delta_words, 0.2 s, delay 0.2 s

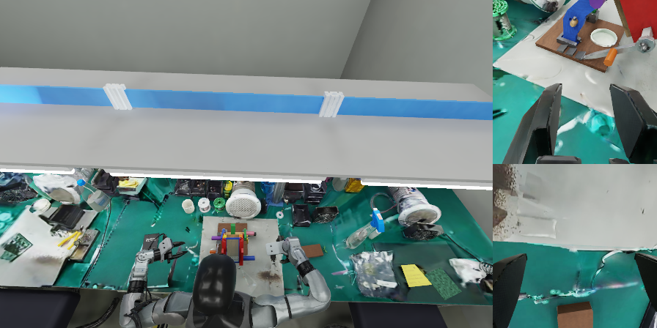R 182 990 291, -16 98 12, -8 -13 99, 81. L -269 960 294, 82 42 38, 43 -3 -90, 37. Camera 1090, 2 76 64, 100 -2 0

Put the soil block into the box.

R right 105 down 29 away 19 tipnear 2 tipright 22 open 1 L left 29 up 26 away 9 tipaway 2 ccw 7 tipright 2 open 1
